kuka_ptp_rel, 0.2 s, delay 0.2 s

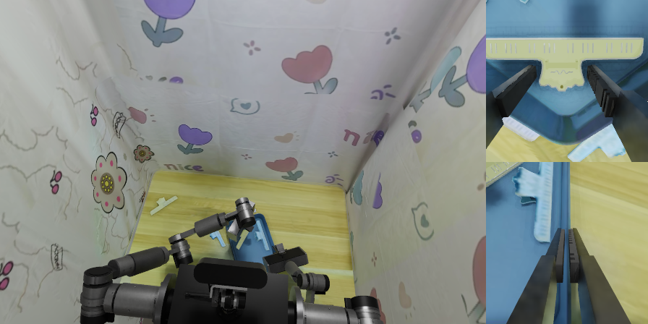R joints 80 -105 -99 -126 -3 82 -21, 305 -153 38, 58 23 -78, 37 -93 0, 4. L joints -124 -120 150 -68 -17 109 45, 368 2 23, 0 0 -100, -92 39 0, 49. Camera -91 -27 1310, 54 4 -84, 10 -99 2

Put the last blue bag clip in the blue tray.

R: PTP_REL {A1 -0.05, A2 0.11, A3 -0.02, A4 0.10, A5 0.09, A6 -0.09, A7 -0.03}
R: GRIP(35.0)
L: PTP_REL {A1 -1.19, A2 -0.61, A3 -0.85, A4 -1.38, A5 -0.57, A6 2.53, A7 -0.40}
L: GRIP(53.2)
